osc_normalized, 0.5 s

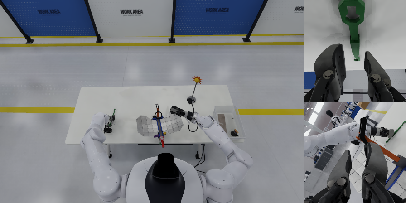R 509 -75 318, 34 93 12, 59 -11 -80, 22. L 597 433 24, 50 -7 -86, 14 99 0, 26. Camera -94 26 1335, 55 3 -84, 2 -100 -3

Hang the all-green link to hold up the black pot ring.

[0.000, 0.000, 0.000, 0.000, 0.000, 0.000, 0.62, 0.018, -0.001, -0.026, 0.000, 0.000, 0.000, 0.61]
